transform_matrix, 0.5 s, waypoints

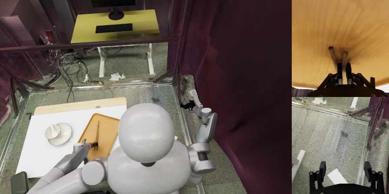R 462 -329 162, 77 22 -60, 27 -96 -1, 69. L 280 375 21, 45 -11 -88, 9 99 -8, 6. Camera -161 12 1260, 54 -4 -84, -11 -99 -2
right matrix: 0.580 0.271 0.768 0.462 0.155 -0.963 0.222 -0.329 0.799 -0.010 -0.601 0.162; gripper: 0.069
left matrix: -0.886 0.090 0.454 0.280 0.044 0.993 -0.110 0.375 -0.461 -0.078 -0.884 0.021; gripper: 0.006

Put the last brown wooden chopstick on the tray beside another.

left matrix: -0.885 0.091 0.456 0.281 0.048 0.993 -0.106 0.377 -0.463 -0.072 -0.883 0.020; gripper: 0.000
